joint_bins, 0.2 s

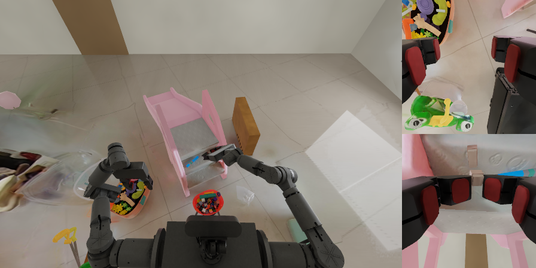R joints -2 105 119 36 141 -20 4, 726 -20 416, 51 34 -79, -56 83 0, 2. L joints -149 -61 126 -112 -72 133 -66, 384 441 520, 1 2 -100, 1 -100 -2, 106. Camera -65 25 1623, 63 2 -77, 2 -100 -1

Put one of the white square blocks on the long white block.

123 130 124 124 127 132 131 0 128 128 128 128 128 128 128 255
